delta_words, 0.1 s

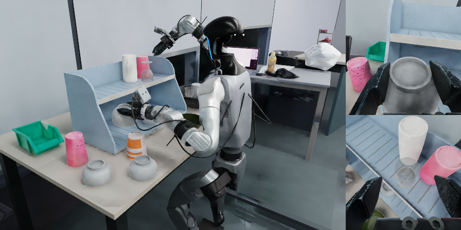R -88 184 1256, -76 65 -10, -13 0 99, 76. L -185 337 917, -89 -2 46, 46 -8 89, 56. Camera 528, 0 37 93, 100 0 0

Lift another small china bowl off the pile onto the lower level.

R right 0 open 1 L left 14 down 22 away 34 tipnear 1 ccw 1 tipleft 1 close 18
